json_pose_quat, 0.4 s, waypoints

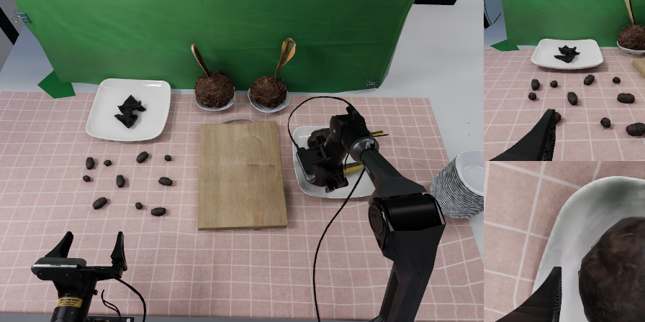R 410 -227 44, 1 2 -100, 95 30 2, 95. L 180 300 156, 98 2 -21, 2 -100 -2, 100. Camera -28 0 863, 50 -1 -87, 2 -100 2
{"right": {"position": [0.410, -0.227, 0.044], "rotation": [0.002, -0.592, -0.806, -0.012], "gripper": 0.095}, "left": {"position": [0.180, 0.300, 0.156], "rotation": [0.012, -0.779, -0.001, -0.626], "gripper": 0.100}}

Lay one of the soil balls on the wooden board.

{"right": {"position": [0.411, -0.228, 0.038], "rotation": [-0.001, -0.598, -0.801, -0.015]}}
